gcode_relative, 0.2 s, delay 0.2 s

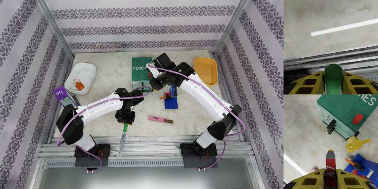R 292 -55 270, 39 33 -86, 64 -77 0, 12. L 132 103 111, -17 4 -98, -20 -98 0, 19. Camera -162 3 957, 49 1 -87, -1 -100 -2

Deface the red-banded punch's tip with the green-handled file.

T1 G91 G1 X0.0 Y0.0 Z0.0 A0.0 B0.0 C0.0 S0.0
T2 G91 G1 X21.2 Y4.1 Z-7.3 A2.5 B2.0 C14.1 S0.0
